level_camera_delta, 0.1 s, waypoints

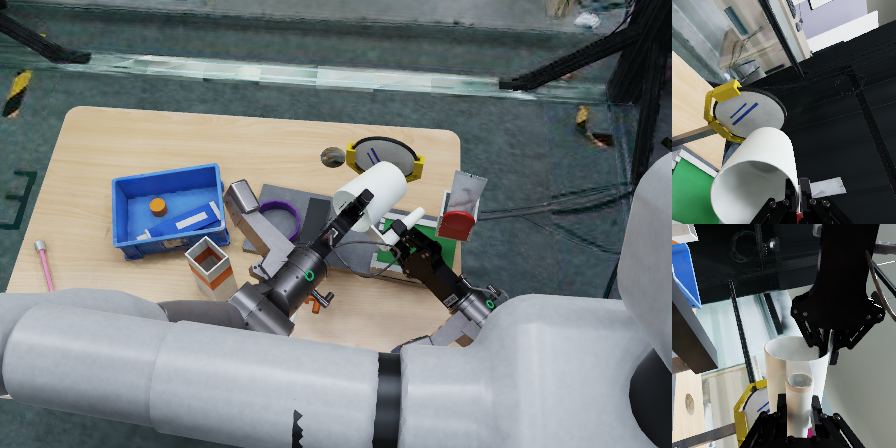R 88 915 505, -68 -25 69, 32 -95 -3, 20. L 42 861 531, 56 17 81, 37 -93 -6, 4. Camera 1115, 0 87 49, 100 0 0

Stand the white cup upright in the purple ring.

R500501499499500501522 L500500500500500500496
